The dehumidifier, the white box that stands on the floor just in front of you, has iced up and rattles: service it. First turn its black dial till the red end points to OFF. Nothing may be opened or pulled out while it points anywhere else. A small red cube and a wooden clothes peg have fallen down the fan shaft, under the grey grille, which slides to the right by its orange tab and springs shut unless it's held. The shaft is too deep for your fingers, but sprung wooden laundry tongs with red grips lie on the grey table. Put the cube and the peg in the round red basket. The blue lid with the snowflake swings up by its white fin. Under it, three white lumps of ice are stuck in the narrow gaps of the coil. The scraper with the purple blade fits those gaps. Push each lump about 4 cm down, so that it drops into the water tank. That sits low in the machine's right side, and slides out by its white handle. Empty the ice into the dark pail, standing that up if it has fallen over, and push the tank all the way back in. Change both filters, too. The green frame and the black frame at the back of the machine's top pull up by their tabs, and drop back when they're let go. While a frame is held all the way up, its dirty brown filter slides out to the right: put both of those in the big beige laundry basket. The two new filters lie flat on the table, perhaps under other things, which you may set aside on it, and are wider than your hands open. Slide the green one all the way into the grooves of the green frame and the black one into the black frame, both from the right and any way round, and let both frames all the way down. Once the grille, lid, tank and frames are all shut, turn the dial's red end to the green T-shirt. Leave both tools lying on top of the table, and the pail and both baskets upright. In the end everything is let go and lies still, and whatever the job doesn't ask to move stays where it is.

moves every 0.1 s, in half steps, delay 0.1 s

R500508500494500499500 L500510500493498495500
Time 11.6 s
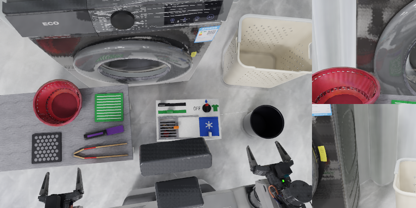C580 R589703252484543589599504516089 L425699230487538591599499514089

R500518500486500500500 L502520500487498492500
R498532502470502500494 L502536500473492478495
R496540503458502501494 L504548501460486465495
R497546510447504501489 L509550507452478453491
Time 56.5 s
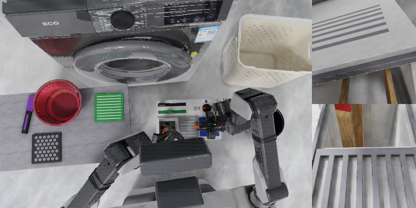C580 R547775271442582498497500600011 L514770265513585551403499526040

L498522500498500502473
L498508502498500500473
L498502502500500500477
L498504502500500500477
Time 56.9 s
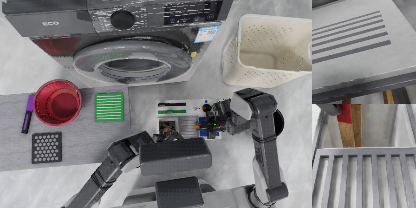C580 R547775271442582498497500600011 L514774265512585550403499526036

L498502502500500500477
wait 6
L500482500
L500462500
L503432506
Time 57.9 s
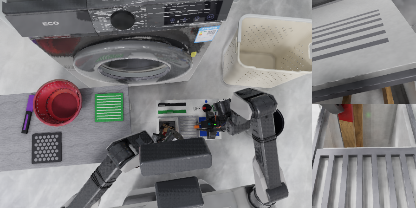C580 R547775271442582498497500600011 L513773265512586550404498526036

L509412511
L512394518
L511384522
L513380522
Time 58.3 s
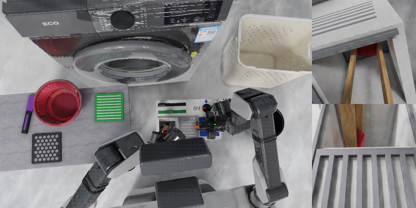C580 R547775271442582498497500600011 L513757267511587549404498527036

L512380520
L510404513
L509426511
L505462505
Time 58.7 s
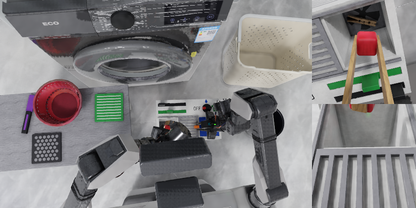C580 R547775271442582498497500600011 L514738270512586550404499526036

L504484501
L502496496
L502498496
L502498498
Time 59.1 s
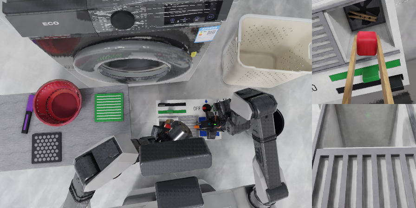C580 R547775271442582498497500600011 L514735270513586550404499526036

L502498498
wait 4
L498474500
L496448501500498500490
L462422513500482498490
L426412525502470496490
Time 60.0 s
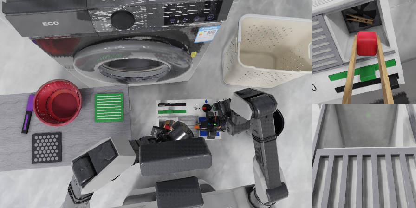C580 R547775271442582498497500600011 L512730270510586549403498524036

L401410530502466498490
L391412530502462498490
L389414532502460498490
L389416530502460498490
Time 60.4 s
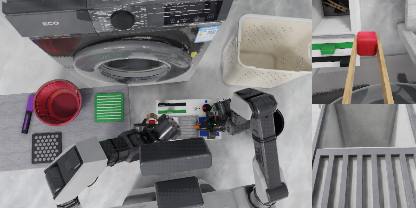C580 R547775271442582498497500600011 L494713274499586551400499499036

L385420532502458498490
L383426531502458500490
L379434533502456500490
L377440533502456498490
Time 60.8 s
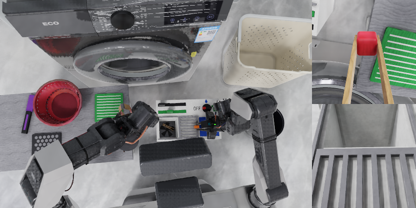C580 R547775271442582498497500600011 L472699279484586548404499471036

L371448532502454500490
L369454530502452500490
L367468529500452500490
L365474531502450500490
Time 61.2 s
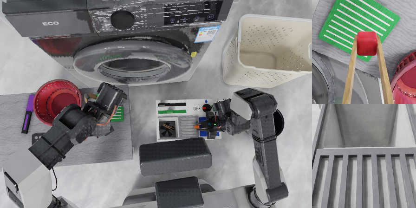C580 R547775271442582498497500600011 L447690285469586541418498443036

L361484531502448500490
L363490531502450500490
L376500526500454502490
L390504522498460502490
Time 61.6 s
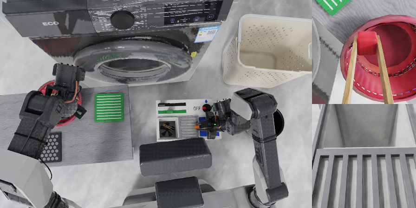C580 R547775271442582498497500600011 L421686291458586530442500419036

L417506518498470502490
L436504514500476502490
L467504508500488500490
L486502502
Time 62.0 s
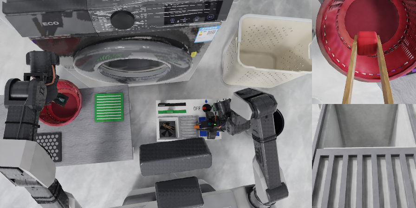C580 R547775271442582498497500600011 L406687294452585521458499409036

hold
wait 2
L486516502502500498490
L473532505
L478564499
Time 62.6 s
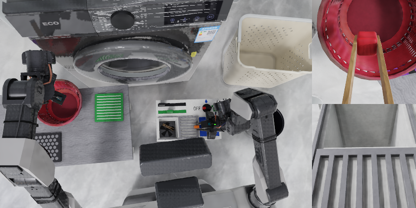C580 R547775271442582498497500600011 L404689295453585522458500409036

L490586497
L501592492
L501584492
L501560494
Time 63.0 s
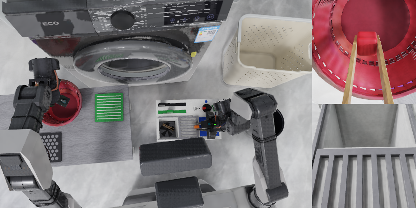C580 R547775271442582498497500600011 L402704295453585522459501409036

L499544496
L498532498
L498530498
L500520498500500500514
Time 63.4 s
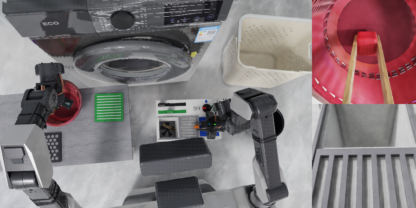C580 R547775271442582498497500600011 L402711295453585522459501409036

L500510498
L500504498500500500496
L500502500500500500489
L500502498498500500495
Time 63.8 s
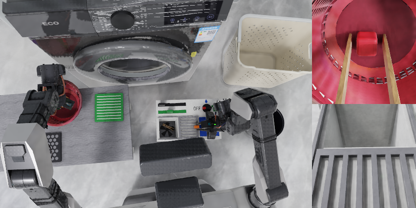C580 R547775271442582498497500600011 L402713295452585522459501409041

hold
hold
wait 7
L500484500
L500468500
